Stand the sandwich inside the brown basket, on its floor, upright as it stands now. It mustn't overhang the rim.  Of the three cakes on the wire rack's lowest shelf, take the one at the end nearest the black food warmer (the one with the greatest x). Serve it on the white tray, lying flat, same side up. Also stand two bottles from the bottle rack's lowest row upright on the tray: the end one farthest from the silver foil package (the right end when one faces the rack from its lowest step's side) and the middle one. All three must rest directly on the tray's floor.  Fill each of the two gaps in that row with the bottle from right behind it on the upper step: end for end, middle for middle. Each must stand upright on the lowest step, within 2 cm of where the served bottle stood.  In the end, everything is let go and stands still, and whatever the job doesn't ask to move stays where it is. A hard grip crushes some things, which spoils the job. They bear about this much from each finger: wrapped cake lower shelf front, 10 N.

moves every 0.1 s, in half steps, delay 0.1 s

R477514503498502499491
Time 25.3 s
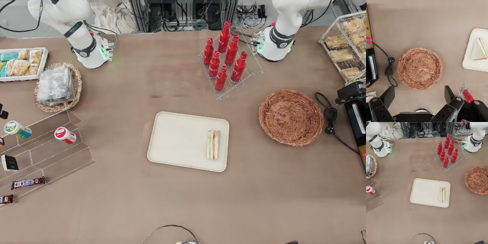C568 R613627311503599511400503501084e621571420

R453528503499502497491
R410554506495504496494
R378570510494504493500
R355586512492504492500
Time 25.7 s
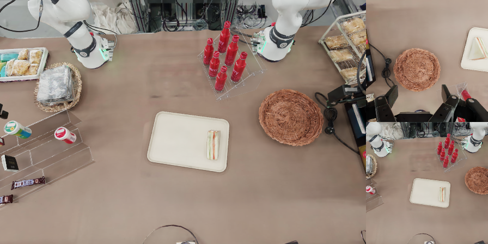C568 R606631311503599511400503504075e620571420

R348592518491504490500
R348594518492504488500
R351594515492504488500
R351596511491504490500
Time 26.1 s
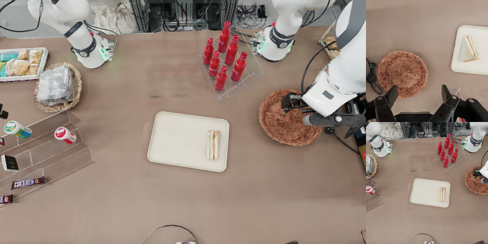C568 R582645314507599508400506507076e615571420

R351596506490504489500
R350598504489504491500
R346596502491504492500
R344596501491504492500
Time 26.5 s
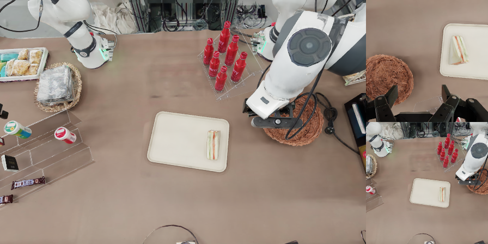C568 R556662317512599504401512512076e608575415

R343594499491502492500
R346600493491502492500
R350608489492502492500
R381618483493502495500
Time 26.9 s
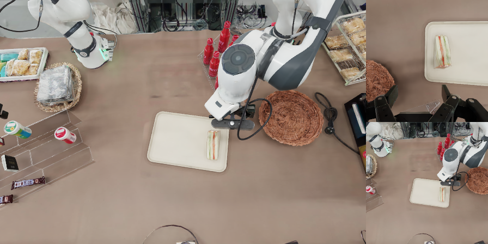C568 R535677320517598500403517515076e600581407

R410628480495500498500
R447618477
R474604475
R491574476496496500500
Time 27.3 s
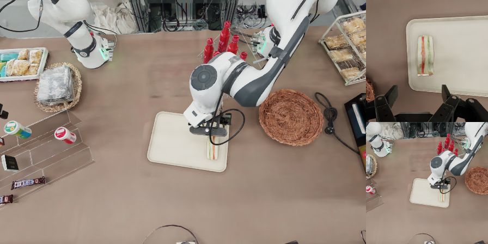C568 R525694320519598500403518516076e594589400

R497550477494498499500
R497524481494498499500
R496506485494498499500
R494498489494498499500
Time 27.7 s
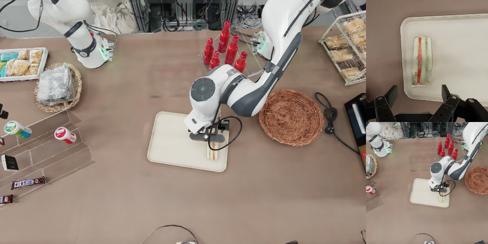C568 R525704318518598500403518516076e592592397

R494496489494498499500
R493496490494498499500
R495496491494498499500
R496496494
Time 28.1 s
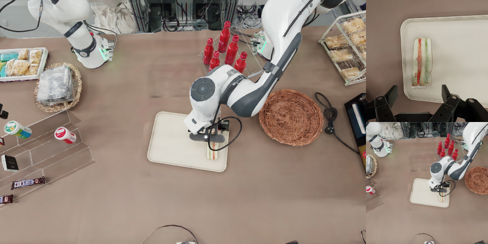C568 R525703318518598499403518516076e592593397

R498496495
R499496497
R501496498
hold
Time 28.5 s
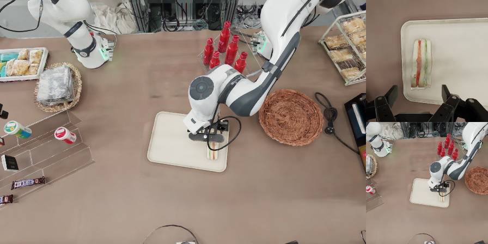C568 R524703317519598497403519515076e592593397

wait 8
R505526504
R511552505
R513576506
R514592504
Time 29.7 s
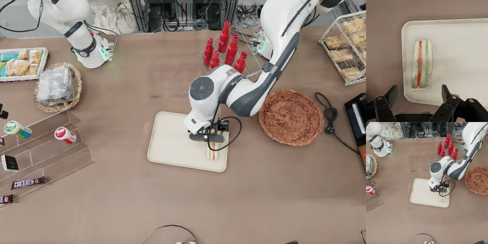C568 R525706317519598497403519515076e592593396

R512590503
R508580501
R504562500
R502546501
